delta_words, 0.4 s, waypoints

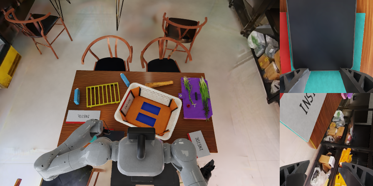R 454 1221 110, 60 42 68, 27 -91 32, 46. L -306 1285 309, 0 100 0, -4 0 -100, 39. Camera 1305, -1 89 47, 100 2 0

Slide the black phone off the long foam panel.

R left 62 down 74 away 17 tipaway 7 cw 20 tipright 8 close 11 L right 28 up 1 near 1 cw 1 open 1
